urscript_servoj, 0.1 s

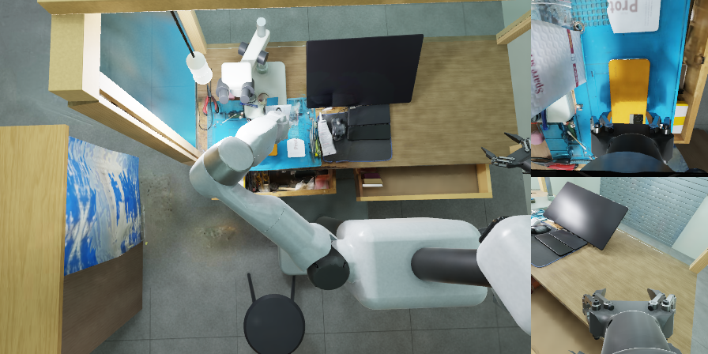R joints 74 -53 -87 113 14 -23 -69, 347 -488 151, 73 29 -63, 53 -82 23, 89. L joints 119 46 -45 -104 -34 36 38, 382 411 15, -1 29 -96, -100 0 1, 75. Camera 144 357 1164, 10 0 -100, -3 -100 0
servoj([1.2975, -0.9309, -1.5137, 1.9662, 0.2465, -0.4062, -1.1959]) # right
rq_move(0) # right
servoj([2.0807, 0.8105, -0.7925, -1.8238, -0.5959, 0.6330, 0.6581]) # left
rq_move(41) # left

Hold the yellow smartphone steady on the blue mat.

servoj([1.2344, -0.7418, -1.5323, 1.9284, 0.3140, -0.3617, -1.1269]) # right
rq_move(52) # left
